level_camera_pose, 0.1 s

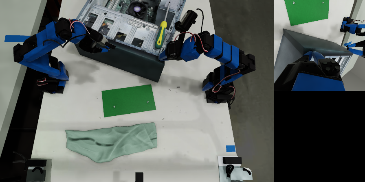R 86 495 297, -64 76 11, -77 -63 -11, 0. L -76 493 340, 61 77 18, -46 53 -72, 4. Camera 678, 3 94 34, 100 -4 0
R521624324436576511423437489000 L481623335561577518454553428004

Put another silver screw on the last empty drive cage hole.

R522626325 L477620342559577524457555428000
